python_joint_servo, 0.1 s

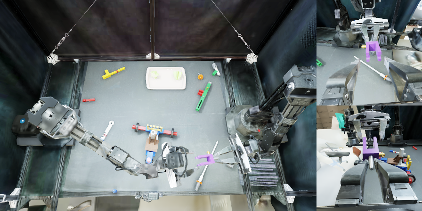R joints 85 -6 71 -104 88 159, -191 -241 198, -18 98 5, 98 18 -4, 10. L joints -30 29 -11 82 38 -96, -202 -150 225, 17 -93 -32, -98 -18 1, 49. Camera -319 -5 974, 41 -2 -91, -2 -100 2
right.servo_j([1.485, -0.099, 1.247, -1.822, 1.532, 2.777])
right.gripper.move(0.010)
left.servo_j([-0.519, 0.508, -0.186, 1.440, 0.658, -1.683])
left.gripper.move(0.049)

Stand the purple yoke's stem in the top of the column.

right.servo_j([1.478, -0.085, 1.267, -1.829, 1.537, 2.775])
right.gripper.move(0.000)
